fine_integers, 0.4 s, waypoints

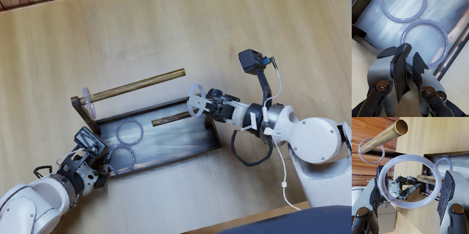R 446 -53 232, 59 72 -36, 15 -54 -83, 68. L 399 175 52, 44 -55 -71, -78 -63 0, 1. Camera 194 47 1024, 27 -6 -96, -20 -98 0
44617,-5317,23215,-20115,2062,-7550,6762,39896,17545,5247,23755,-11317,9804,112

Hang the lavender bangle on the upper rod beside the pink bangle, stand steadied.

48268,-6894,24222,-18561,3299,-7672,5450,39850,17638,4804,23744,-11348,9804,216
